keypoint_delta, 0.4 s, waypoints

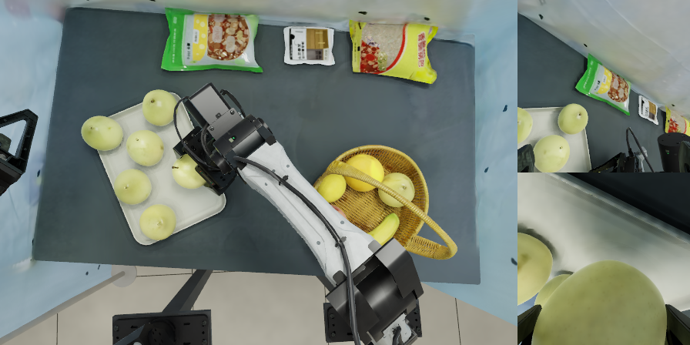R -116 633 71, -55 82 -15, 66 31 -69, 76. L -296 378 86, 23 53 82, 78 -60 17, 92. Camera 711, 2 99 10, 100 -2 0

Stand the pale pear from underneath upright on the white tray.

R486502514488479509467490513 L500500500504498500497503499
